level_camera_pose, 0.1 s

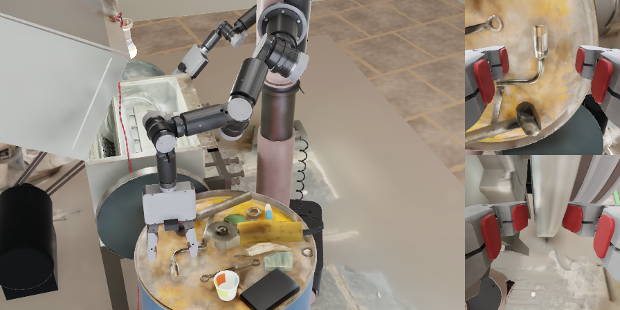R -306 1465 2382, -63 76 -16, -25 0 97, 35. L -180 1303 1199, -1 100 -1, -99 -1 -14, 106. Base. Head 24 60. Camera 1378, 0 61 79, 100 0 0
R423866845437576484475500597035 L455826550499600499401499486106 B500500500 E500500

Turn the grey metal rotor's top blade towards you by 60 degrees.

R424865846436575484475500597066
